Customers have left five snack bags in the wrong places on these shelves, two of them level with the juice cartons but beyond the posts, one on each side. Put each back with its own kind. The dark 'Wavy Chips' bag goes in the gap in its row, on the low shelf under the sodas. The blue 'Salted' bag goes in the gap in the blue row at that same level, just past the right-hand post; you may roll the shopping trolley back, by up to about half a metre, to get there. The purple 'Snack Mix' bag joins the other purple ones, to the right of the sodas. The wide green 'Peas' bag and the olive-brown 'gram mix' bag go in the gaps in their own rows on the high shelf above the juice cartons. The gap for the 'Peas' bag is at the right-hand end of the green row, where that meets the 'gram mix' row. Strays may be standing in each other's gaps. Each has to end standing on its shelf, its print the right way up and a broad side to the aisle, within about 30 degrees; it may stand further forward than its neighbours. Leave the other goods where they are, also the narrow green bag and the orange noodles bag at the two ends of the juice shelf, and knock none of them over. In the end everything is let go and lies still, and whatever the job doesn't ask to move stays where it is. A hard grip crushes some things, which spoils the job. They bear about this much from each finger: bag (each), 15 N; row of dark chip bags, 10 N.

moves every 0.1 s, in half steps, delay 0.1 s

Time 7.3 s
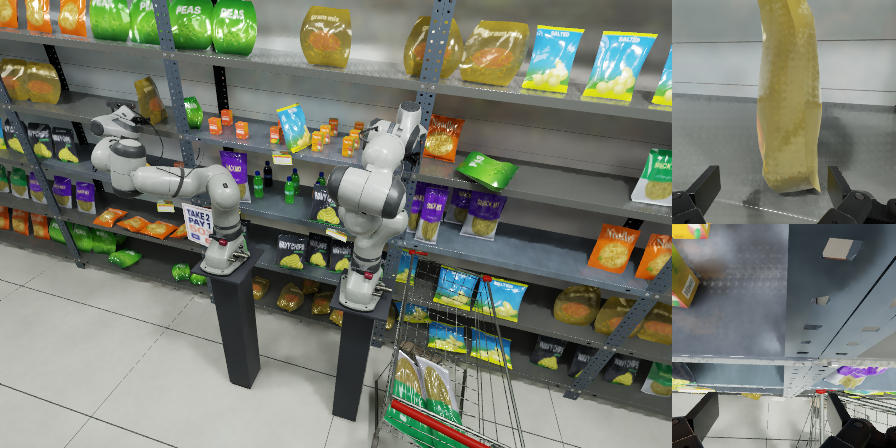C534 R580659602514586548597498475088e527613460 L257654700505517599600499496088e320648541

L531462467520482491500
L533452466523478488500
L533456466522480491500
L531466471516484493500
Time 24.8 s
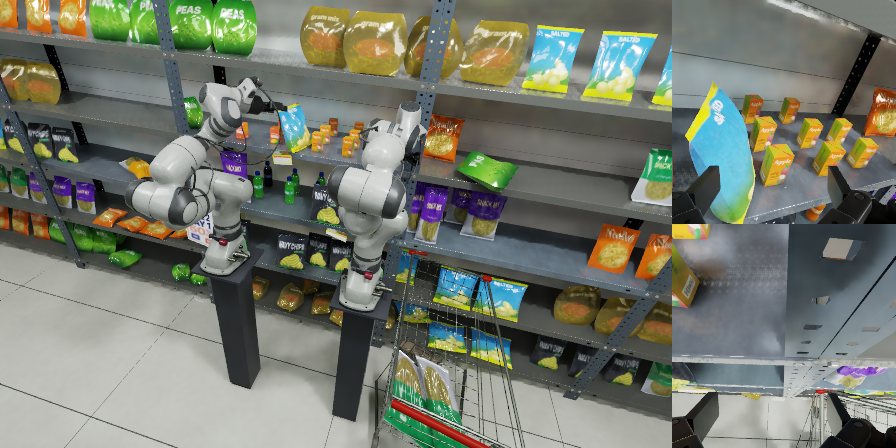C534 R580659602514586548597498475088e527613460 L448613628568531566573469439088e375645483

L467566521482484504500
L479546513489488504500
L484536509490490503500
L490526508494494502500
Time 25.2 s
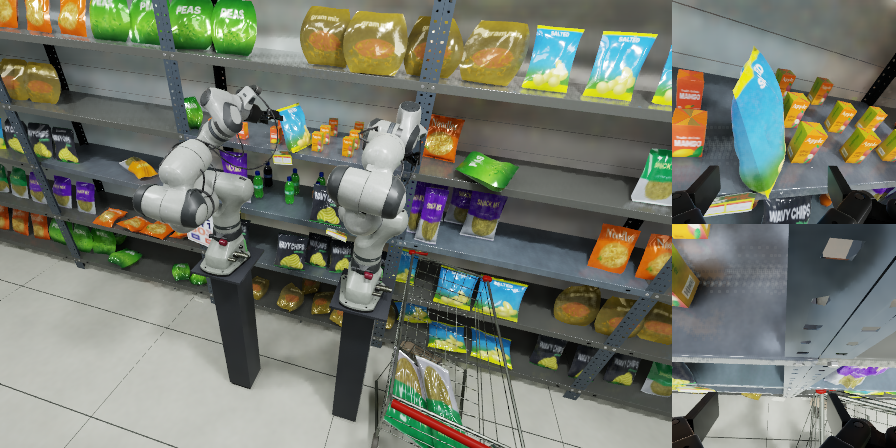C534 R580659602514586548597498475088e527613460 L442625632561541568579463451088e382646481

L490526508494494502500
L495514504e518504496
L496506501e516504497
hold
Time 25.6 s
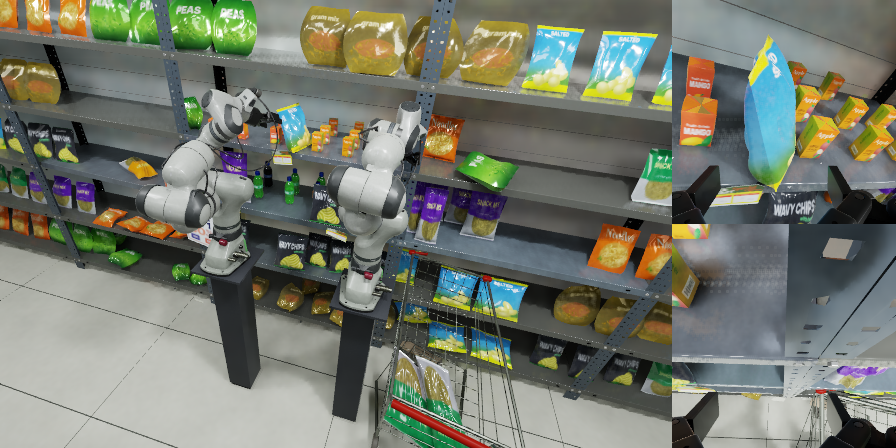C534 R580659602514586548597498475088e527613460 L441628633559543568581462455088e384646480

hold
hold
hold
L507508516
L513512534500504500500
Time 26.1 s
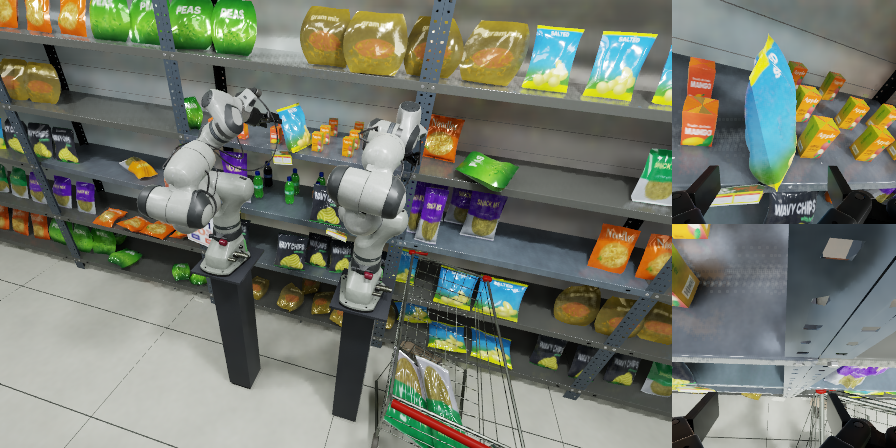C534 R580659602514586548597498475088e527613460 L441629633559543568581462455088e385644481

L519518559
L522518568500506500500
L516508543
L519510538
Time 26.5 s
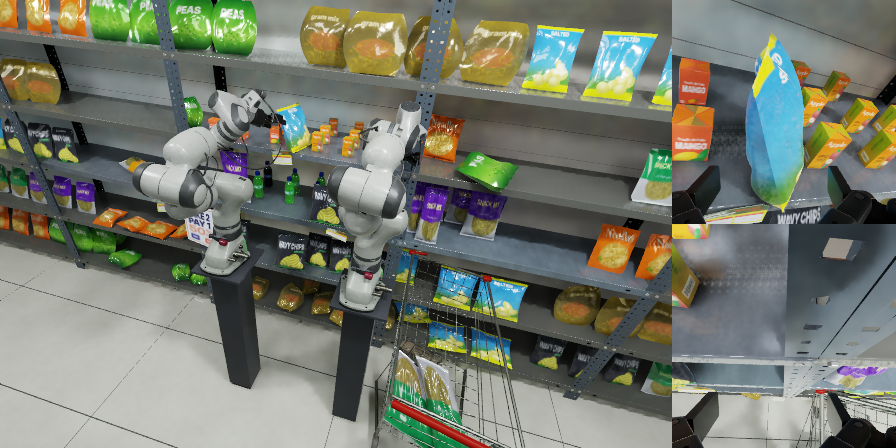C534 R580659602514586548597498475088e527613460 L444633643560544566580462453088e381630488

L522514541502502499500
L520520542
L523514537e500442544
L521506525e508462531
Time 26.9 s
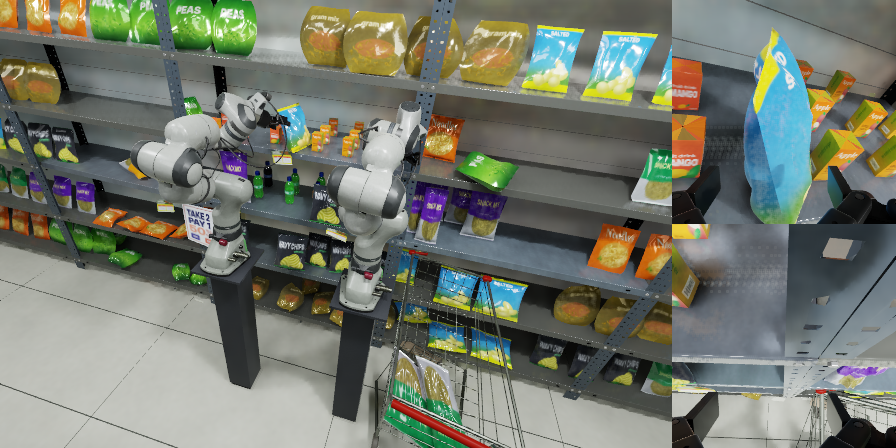C534 R580659602514586548597498475088e527613460 L449636651562544566579462451088e378617497

L523518530
L516512524
L514504517
L508506512
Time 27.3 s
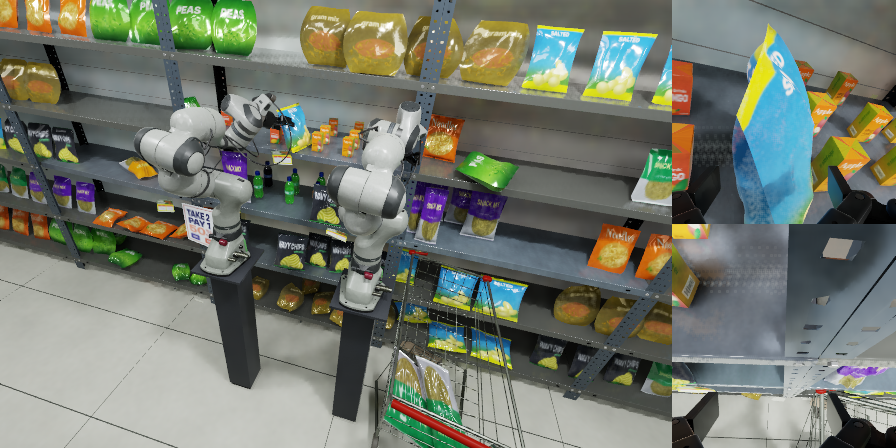C534 R580659602514586548597498475088e527613460 L452638655561544566579462451088e379611503

L511510515
L511504513
L508502512
L506504513
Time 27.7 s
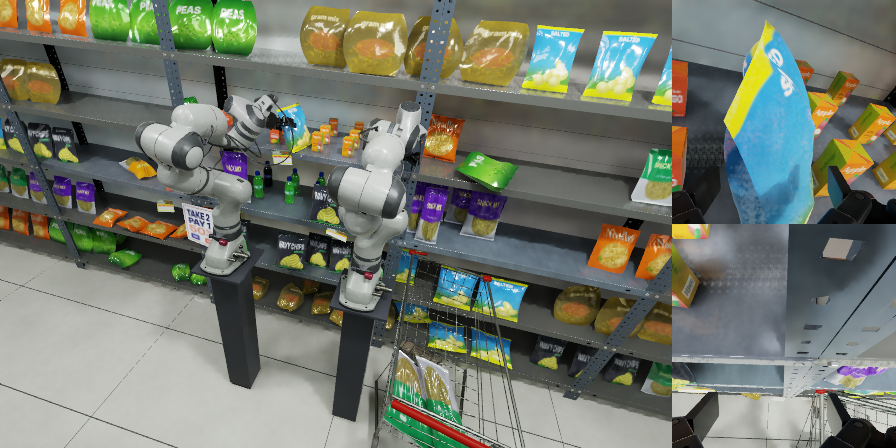C534 R580659602514586548597498475088e527613460 L454640657561543566579462451088e378607507

L509508514e510484518
L508506512e511484515
L504502507
L501500504
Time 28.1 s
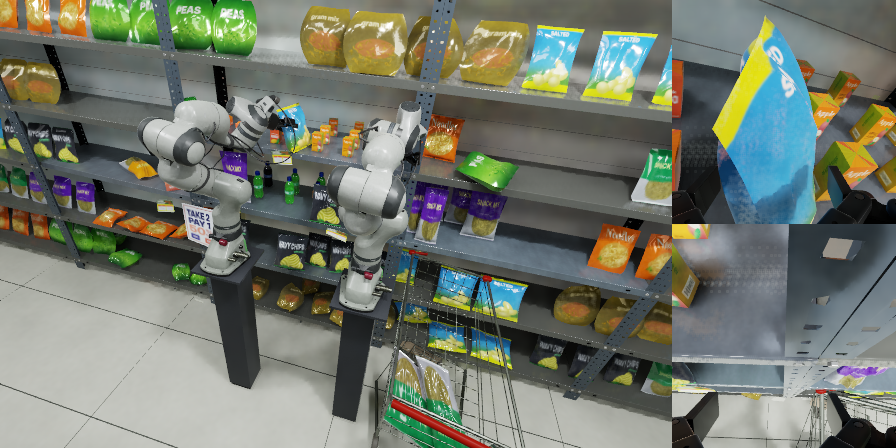C534 R580659602514586548597498475088e527613460 L456641659562543566579462451088e379605509

hold
hold
L497500505500500500485
L496502506500500500485
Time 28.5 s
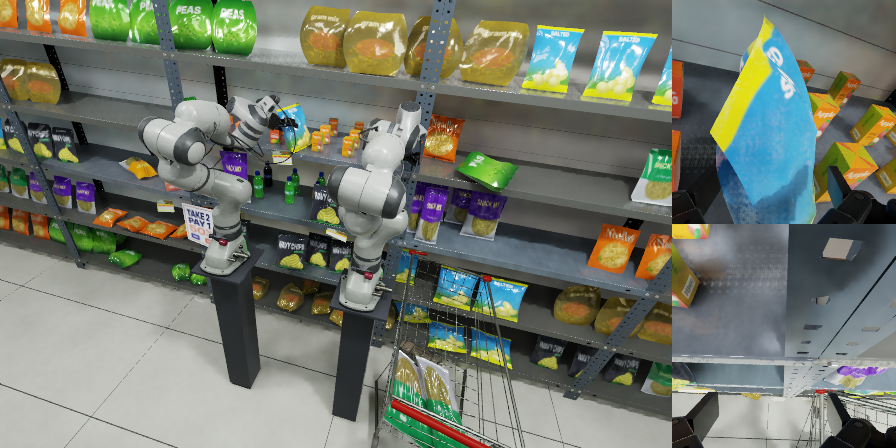C534 R580659602514586548597498475088e527613460 L456641659562543566579462451087e379605510

L497502503500500500487
hold
hold
hold
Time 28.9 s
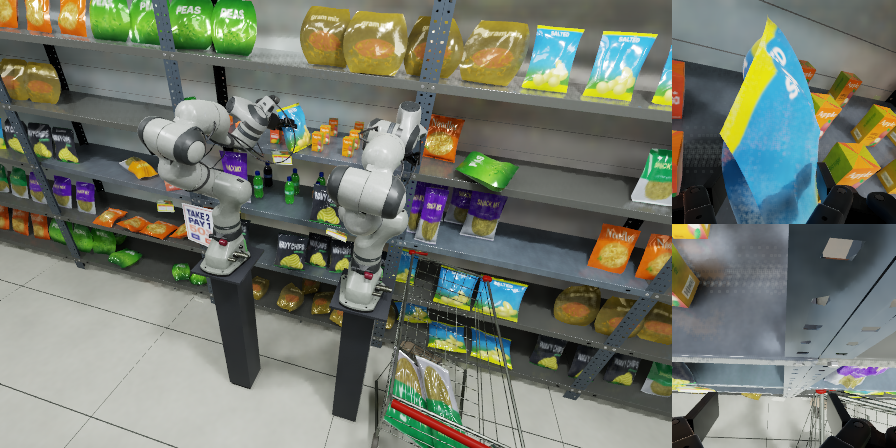C534 R580659602514586548597498475088e527613460 L456641659562543566579462451072e379605510

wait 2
L501500502500500500506
L501500502500500500506
L501500502500500500496
L501500502500500500493
L501500502500500500495
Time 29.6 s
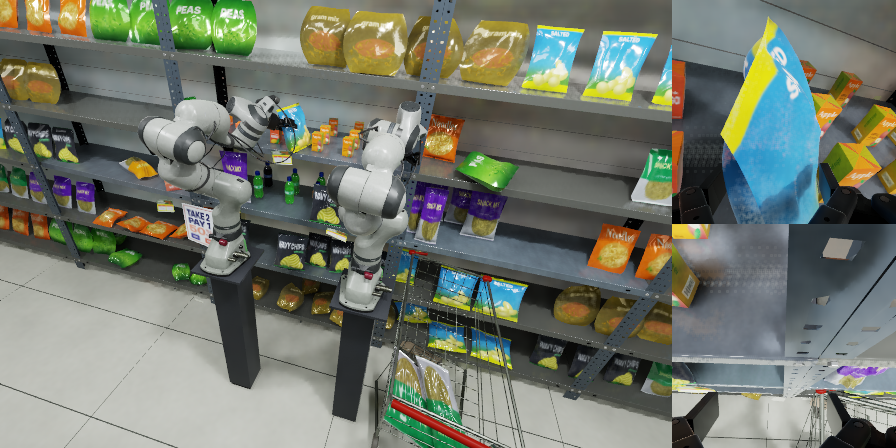C534 R580659602514586548597498475088e527613460 L456641659562543566579462451073e379605510

hold
hold
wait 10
L500500500500500500506
L501500502500500500506
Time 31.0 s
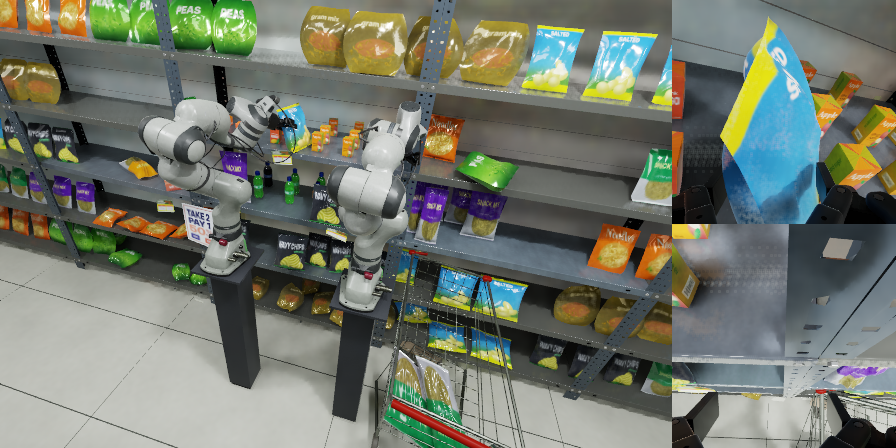C534 R580659602514586548597498475088e527613460 L456641660562543566579462451072e379604510

L501500502500500500496
L501500502500500500492
L500500500500500500495
hold
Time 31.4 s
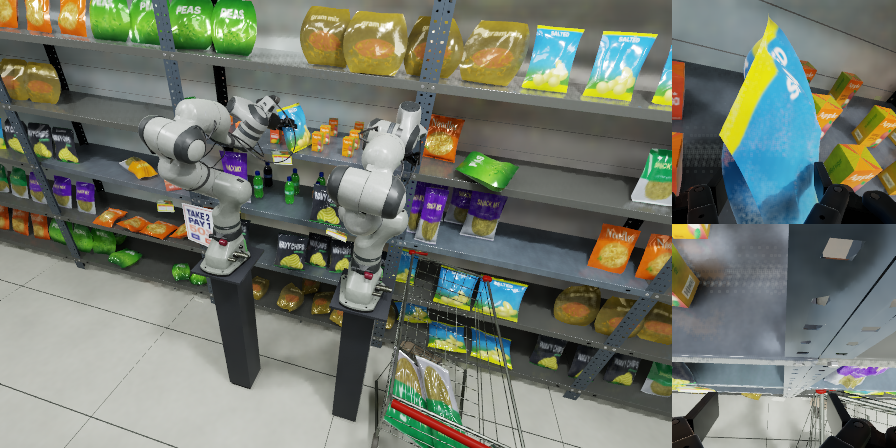C534 R580659602514586548597498475088e527613460 L456641660562543566579462451069e379604511

hold
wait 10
L502500499500500500506
L502502499500500500506
L502502499500500500496
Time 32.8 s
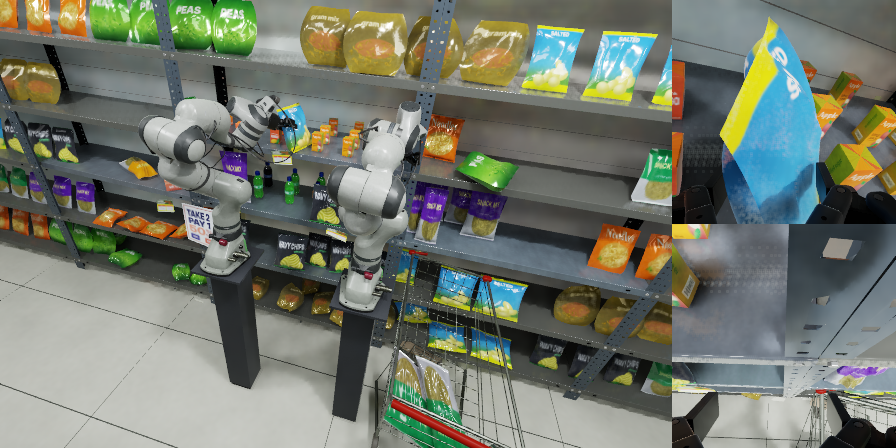C534 R580659602514586548597498475088e527613460 L456641660562543566579462451074e379604511

L501500502500500500492
L501500502500500500495
hold
hold
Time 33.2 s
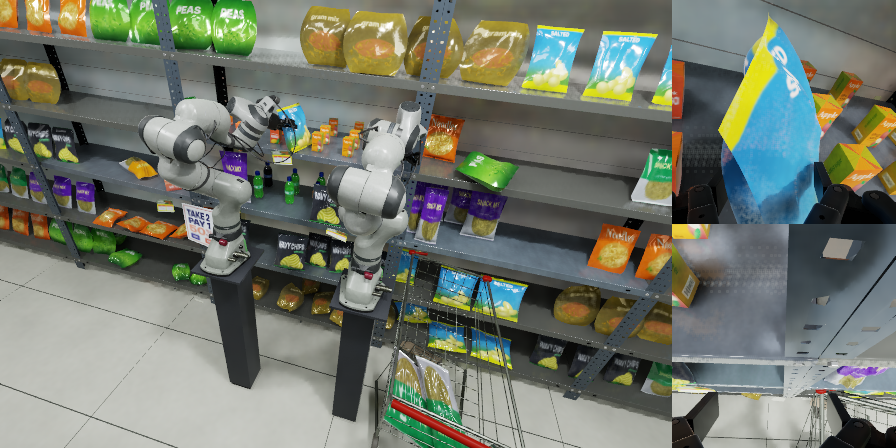C534 R580659602514586548597498475088e527613460 L456641660562543566579462451068e379604511

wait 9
L502500499500500500505
L503500501500500500505
L503500501500500500496
L501500502500500500493
L500500500500500500495
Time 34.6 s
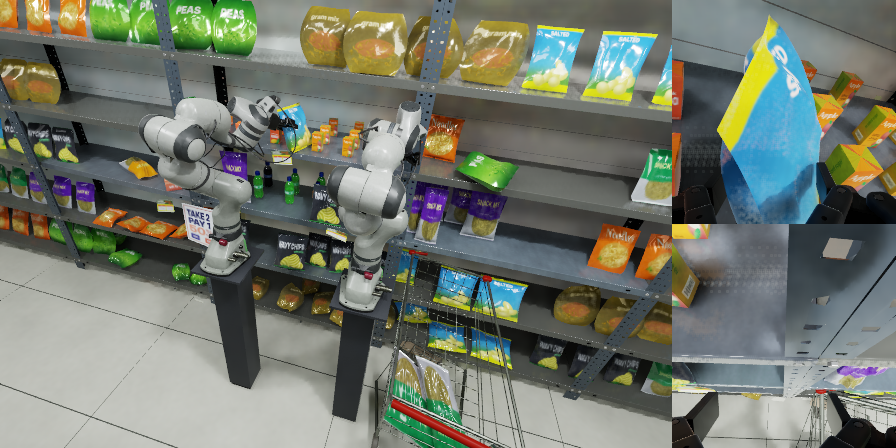C534 R580659602514586548597498475088e527613460 L456641660562543566579462451069e379604512

hold
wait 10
L500500500500500500506
L503502501500500500506
L503502501500500500496
